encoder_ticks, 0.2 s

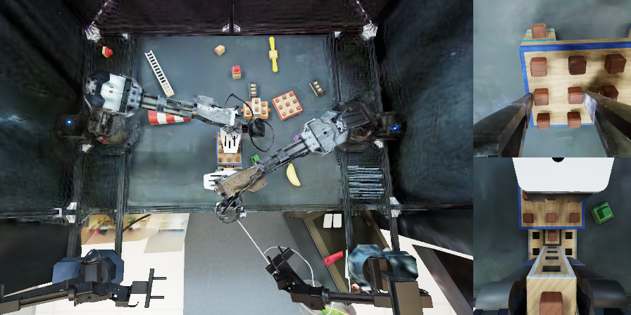R joints 28 42 -44 -13 98 -62, -199 13 119, 26 0 -97, -1 -100 0, 31. L joints -7 25 -8 0 73 -8, -59 14 90, 0 0 -100, -100 1 0, 45. Camera -310 -5 1035, 19 -1 -98, -1 -100 1
2362,2526,1549,1895,3160,1341,31,1970,2330,1958,2043,2879,1959,45

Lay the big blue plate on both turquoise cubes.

2361,2524,1545,1893,3162,1338,20,1974,2348,1961,2046,2874,1955,33
